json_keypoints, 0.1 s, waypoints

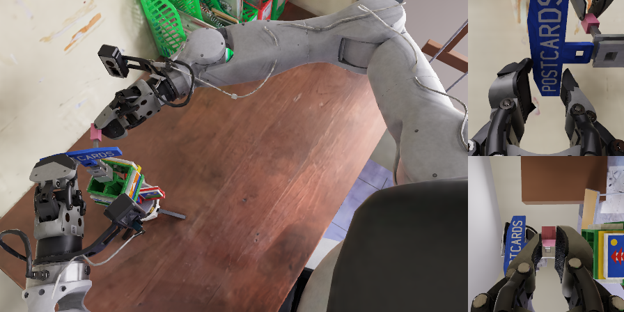R 547 -175 388, 54 84 0, 0 0 -100, 13. L 534 -77 444, 48 -88 0, 0 1 -100, 27. Camera 229 -14 903, 12 -34 -93, -94 -34 0
{"right": {"points": [482.6, -276.2, 387.8, 547.1, -175.1, 404.8, 547.1, -174.9, 371.5]}, "left": {"points": [476.5, 28.5, 444.4, 534.3, -76.5, 420.6, 534.3, -76.8, 467.5]}}

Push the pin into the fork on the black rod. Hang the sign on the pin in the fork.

{"right": {"points": [482.5, -276.1, 387.0, 547.2, -175.1, 397.8, 547.2, -175.0, 377.8]}, "left": {"points": [476.8, 27.8, 433.8, 533.9, -77.7, 423.3, 534.0, -77.7, 443.3]}}
